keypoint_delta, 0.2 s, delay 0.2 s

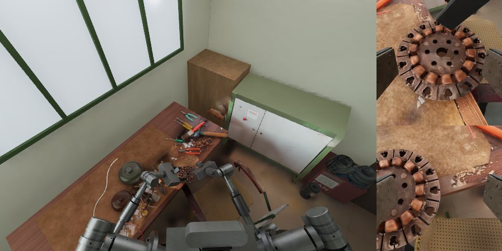R 32 1162 596, -38 77 52, 82 3 57, 78. L -66 1156 552, 65 67 36, 48 1 -88, 78. Camera 1222, -2 76 65, 100 2 0

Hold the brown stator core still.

R473491496503503497499497502 L500500500
